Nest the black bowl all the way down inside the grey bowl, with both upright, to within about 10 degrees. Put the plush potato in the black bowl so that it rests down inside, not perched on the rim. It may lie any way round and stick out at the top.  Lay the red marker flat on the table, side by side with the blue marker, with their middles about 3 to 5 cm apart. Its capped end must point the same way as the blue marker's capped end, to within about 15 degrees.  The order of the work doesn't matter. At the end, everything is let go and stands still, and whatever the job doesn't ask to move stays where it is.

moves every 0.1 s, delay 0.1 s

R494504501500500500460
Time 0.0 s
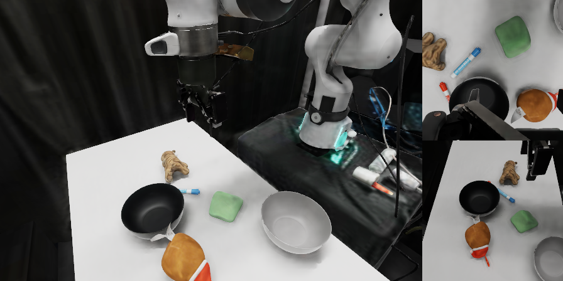C534 R498563354502600500564499423084e589450412

R487507502499501500460
R474515505498501499460
R460522507497502498469
R444532508495503497478
R433539508493504496486
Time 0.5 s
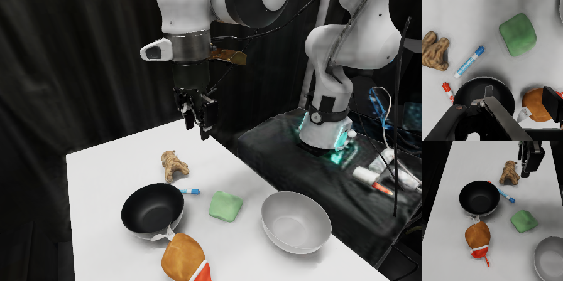C534 R493567356503600499562498422052e585452410

R426546507492504495495
R423550507492504495500
R423554505491504495500
R423555504491504495500
R429556503492504496500
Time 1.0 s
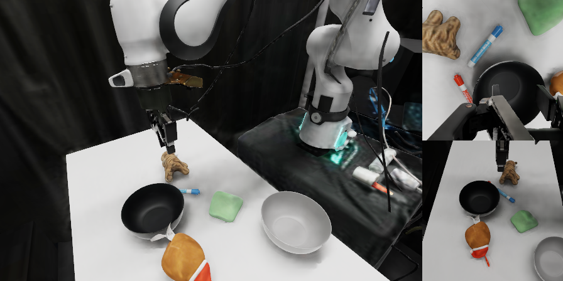C534 R471583361509599490556487418042e565462403

R434556502493503497500
R447552499494502497500
R457547496495501498500
R469537493496500499500
R477528492496499499500
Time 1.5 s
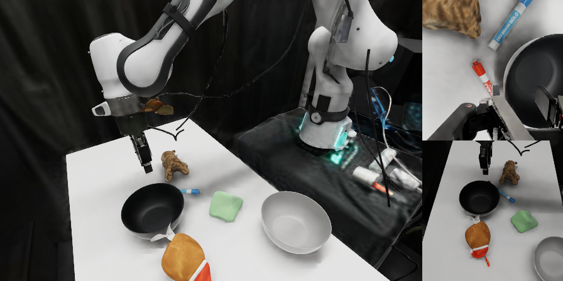C534 R452604365512598484551480416042e546478400

R484516492497499500500
R487507494497499501500
R489501495497499501500
R491498495497499501500
R492498496497499501500
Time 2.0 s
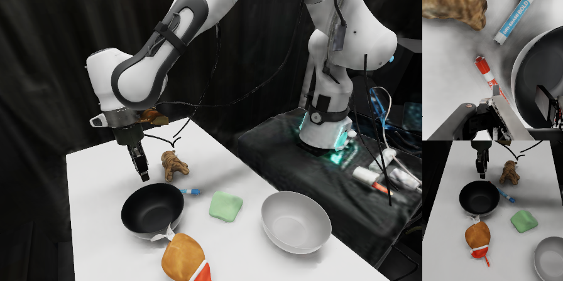C534 R450608364513598484551479416042e542483399

R493499496497499500500
R494500498
R496501499
R498501499
hold
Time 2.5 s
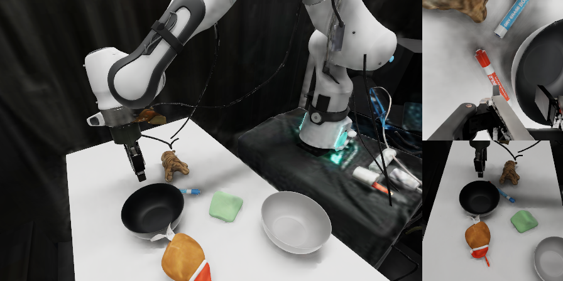C534 R448608363512597481552478417042e541484399

R502500499
R503499499
R503499500
R502499501
R501499501
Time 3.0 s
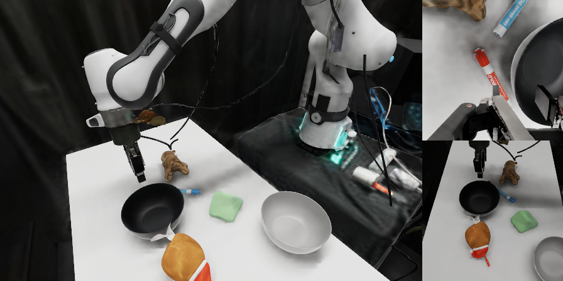C534 R448608363512597481552477418042e541485399

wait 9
R502507499
R503516496
R505525494
R506533492
R504533491
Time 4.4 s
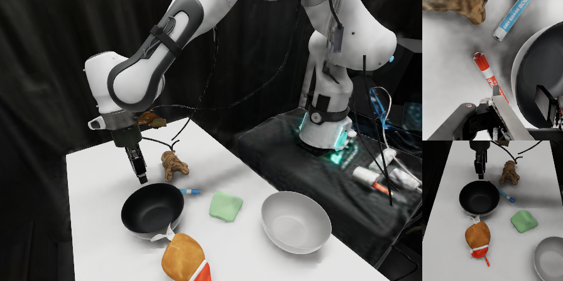C534 R449611363514597481551476417042e540486399

R501529490
R498520492500500503500
R497512493500500504500
R495507494500500504500
R495504495500500503500
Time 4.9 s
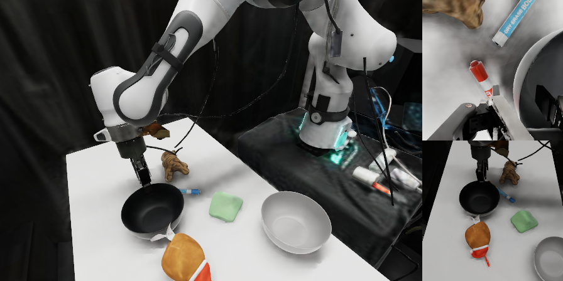C534 R451618361515597481551476417042e538489398

R496504495500500503500
R496504495500500503500
R497505496
R499504497
R500503499
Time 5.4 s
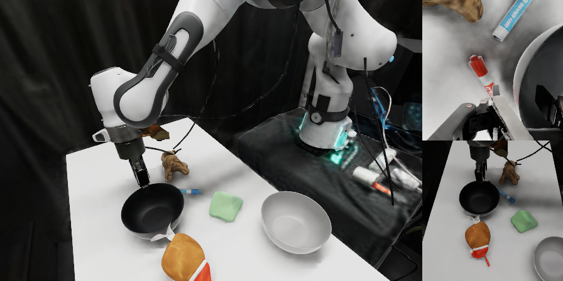C534 R450619360513597481552478418042e538490397

hold
hold
hold
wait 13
R501499501500501500460
R501500500500500500460
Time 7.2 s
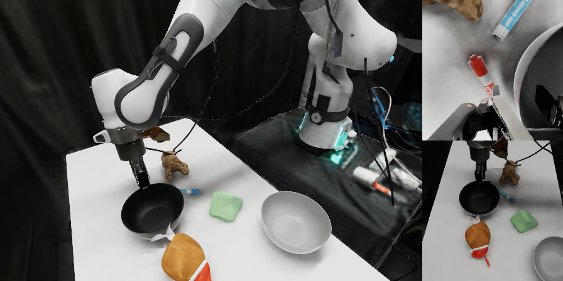C534 R450619360512597481552478417040e538490397

R501500500500500500460
R500500500500500500469
R500500500500500500477
R500500499500500500486
R500501499500500500494
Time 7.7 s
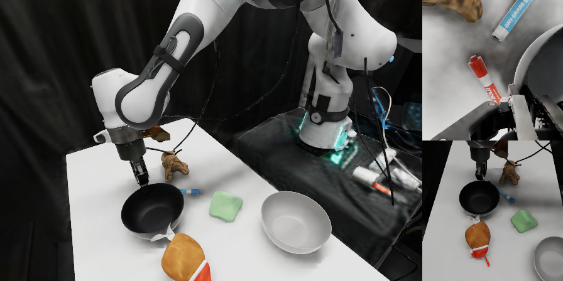C534 R450619360512597481552478417004e539489397

R500500500
R500500499
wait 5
R500493500
R500485500
R508473506
R517463514
R540458518
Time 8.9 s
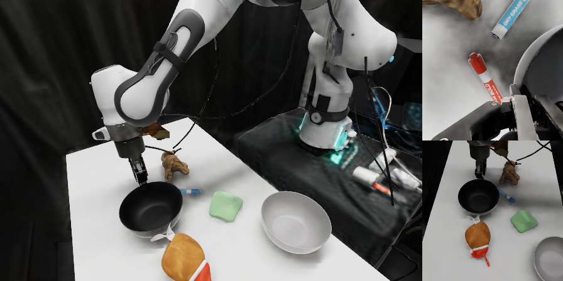C534 R450616360511598481552478417003e540487398

R559457520
R577461516500500498498
R587465511
R592471505499499500498
R594474500
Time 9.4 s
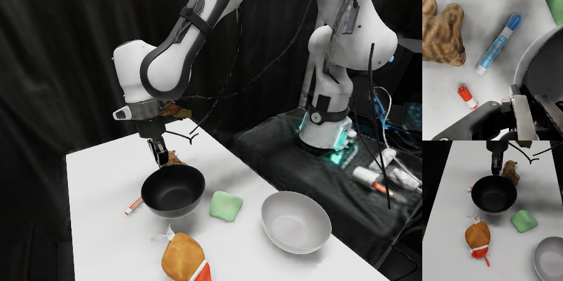C534 R469604365513597481551477417003e553470402

R594477497
R593478496499500500498
R591480494
R589482492498501501498
R587484490
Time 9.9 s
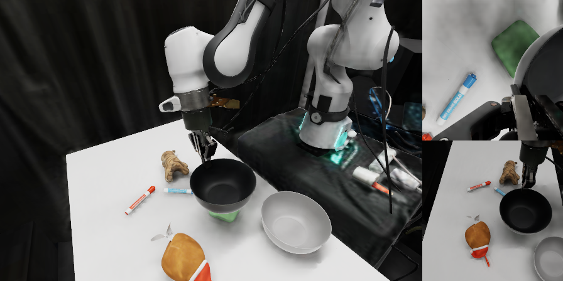C534 R502598363515597480552475418003e574456407

R586486487
R582489484
R577492481499501501498
R563497479
R551500478
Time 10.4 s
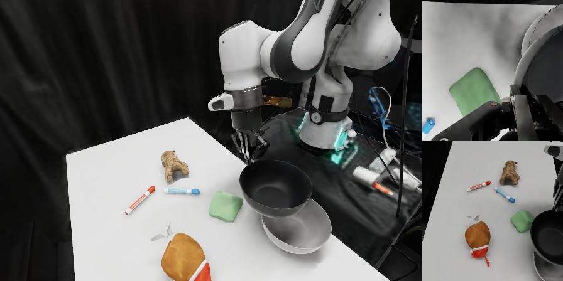C534 R533596357515597479552474418003e593450412

R532504479
R518506479
R507505484
R501503488
R498502492
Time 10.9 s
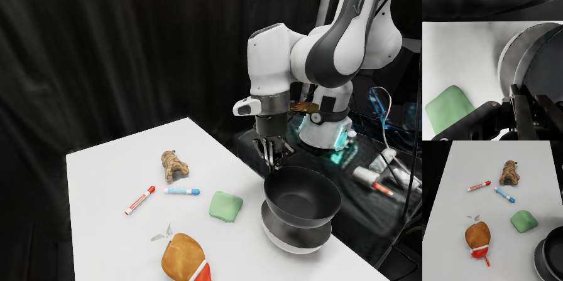C534 R545597352514597479552475418003e599449413

R498502492
R498502493
R498502493
R498501493
R498500494
